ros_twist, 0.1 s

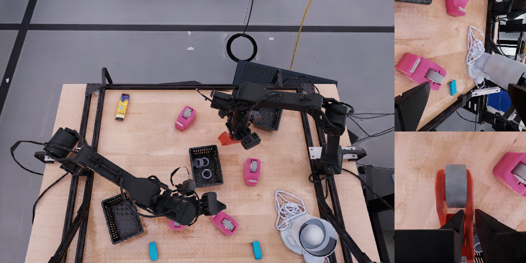R 86 -109 113, -19 1 -98, -86 -49 16, 9. L -175 -14 166, 4 -81 -59, 2 -59 81, 84. Camera -302 61 1060, 40 -3 -92, -1 -100 3

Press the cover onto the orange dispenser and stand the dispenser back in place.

right_twist: {linear: {x: 0.067, y: 0.014, z: -0.004}, angular: {x: 0.02, y: 0.19, z: -0.22}}
right_gripper: {position: 0.000}
left_twist: {linear: {x: 0.000, y: 0.000, z: 0.000}, angular: {x: 0.00, y: 0.00, z: 0.00}}
left_gripper: {position: 0.085}
